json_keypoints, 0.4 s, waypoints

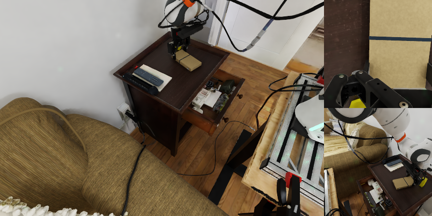R 654 -111 11, -17 4 -98, 22 98 0, 80. Camera 235 540 587, 38 -43 -82, -78 -63 -4
{"arm": {"points": [674.1, -115.8, 129.0, 642.9, -159.3, 10.5, 665.0, -62.0, 11.0]}}

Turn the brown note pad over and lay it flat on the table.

{"arm": {"points": [664.2, -103.8, 169.1, 645.9, -135.7, 51.1, 662.0, -78.4, 48.1]}}
